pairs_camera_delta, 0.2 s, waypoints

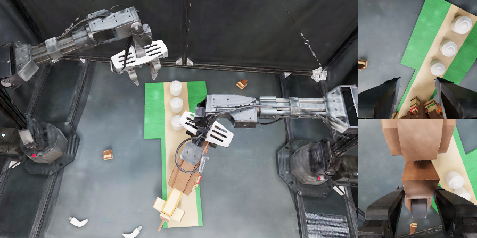R 75 64 755, -2 44 90, -87 -44 20, 40. L -105 -125 744, -1 44 90, 90 -39 20, 46. Camera 867, 1 -44 -90

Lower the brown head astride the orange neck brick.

R: position x=-1 y=+5 z=+5 rotation rx=-0.2 ry=+0.0 rz=-0.3 grip=-40 | L: position x=+0 y=+0 z=+0 rotation rx=+0.0 ry=+0.0 rz=+0.1 grip=+1
